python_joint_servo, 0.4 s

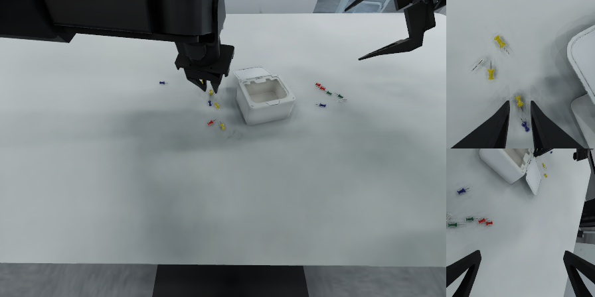R joints -87 55 74 -83 21 62 -53, 606 -254 111, 13 74 -66, 61 47 64, 99. L joints 94 -22 -97 109 112 73 -57, 546 59 21, 20 -4 -98, -23 -97 0, 25. Torso joints 160. Base. Camera 216 23 288, 51 1 -86, 1 -100 -1
right.servo_j([-1.518, 0.967, 1.291, -1.449, 0.362, 1.076, -0.919])
right.gripper.move(0.099)
left.servo_j([1.640, -0.385, -1.695, 1.909, 1.961, 1.271, -0.987])
left.gripper.move(0.025)
torso.move(0.160)
base.move(0.000, 0.000, 0.000)

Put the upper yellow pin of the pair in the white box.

right.gripper.move(0.100)
left.servo_j([1.632, -0.385, -1.696, 1.905, 1.959, 1.271, -0.981])
